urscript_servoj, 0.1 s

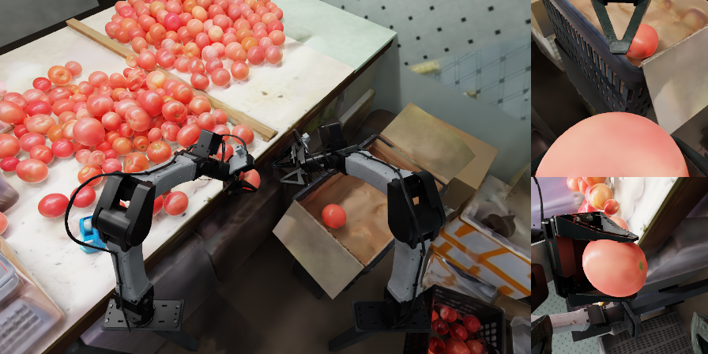R joints 22 115 82 -18 -62 45, 378 -33 159, -5 93 -36, 0 -36 -93, 88. L joints -22 110 76 -20 49 44, 370 53 121, 6 -84 -54, -99 -10 3, 63. Camera -165 27 923, 57 -2 -82, 0 -100 2
servoj([0.3829, 1.9984, 1.4381, -0.3177, -1.0825, 0.7798]) # right
rq_move(27) # right
servoj([-0.3922, 1.9237, 1.3200, -0.3526, 0.8488, 0.7763]) # left
rq_move(91) # left

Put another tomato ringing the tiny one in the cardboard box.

servoj([0.3955, 2.0306, 1.4412, -0.2478, -1.1289, 0.8000]) # right
rq_move(28) # right
servoj([-0.3985, 1.9166, 1.3120, -0.3002, 0.8720, 0.7529]) # left
rq_move(96) # left
